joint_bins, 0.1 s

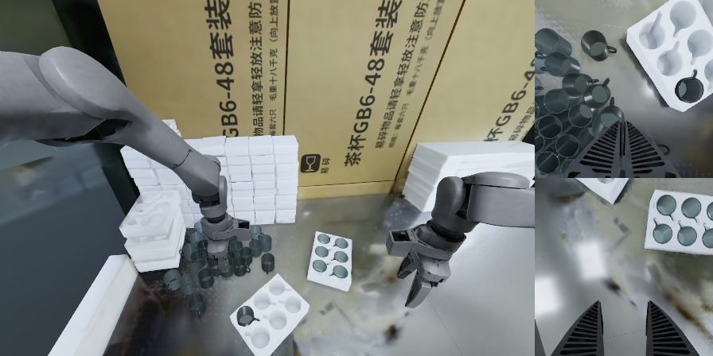R joints 41 -86 -114 -128 11 -53 58, 389 -359 182, 1 0 -100, 98 -21 1, 74. L joints -58 15 154 -88 -79 28 -24, 499 176 112, -1 0 -100, -99 -12 0, 5. Base. Camera 51 24 778, 84 1 -55, 1 -100 0

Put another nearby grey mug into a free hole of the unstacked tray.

128 128 128 128 128 128 128 158 128 128 128 128 128 128 128 0 128 128 128
